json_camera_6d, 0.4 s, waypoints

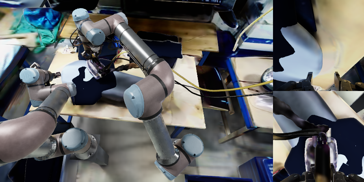R -271 -204 1001, -2 51 86, -78 53 -33, 31. L -550 -95 1042, -13 -8 99, -96 27 -10, 46. Camera 1041, 2 -51 -86
{"right": {"position": [-0.271, -0.204, 1.001], "rotation": [0.627, 0.674, -0.390, -0.779, 0.533, -0.331], "gripper": 0.031}, "left": {"position": [-0.550, -0.095, 1.042], "rotation": [0.262, 0.959, 0.109, -0.957, 0.273, -0.100], "gripper": 0.046}}

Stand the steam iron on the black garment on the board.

{"right": {"position": [-0.315, -0.179, 0.997], "rotation": [0.628, 0.674, -0.389, -0.778, 0.532, -0.333], "gripper": 0.000}, "left": {"position": [-0.550, -0.095, 1.042], "rotation": [0.262, 0.959, 0.109, -0.957, 0.273, -0.100], "gripper": 0.046}}
